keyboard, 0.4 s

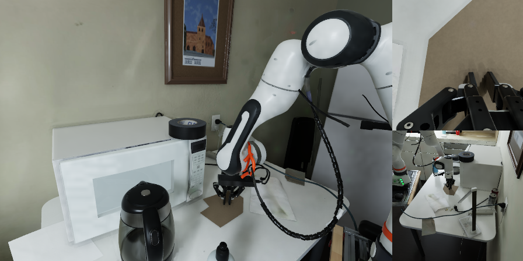R 154 536 699, -1 100 2, -100 -1 2, 20. Camera 551, 1 30 95, 100 -4 0

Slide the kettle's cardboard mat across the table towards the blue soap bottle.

> a2 r1 s16 x1
